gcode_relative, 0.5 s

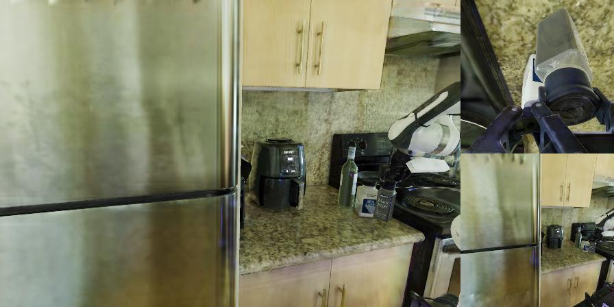R 424 -273 197, 38 -8 -92, 27 96 3, 50. Camera -160 664 513, 90 -37 -21, -38 -92 0

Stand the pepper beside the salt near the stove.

G91 G1 X-1.2 Y-18.7 Z-31.9 A-0.1 B-0.1 C-1.5 S9.5
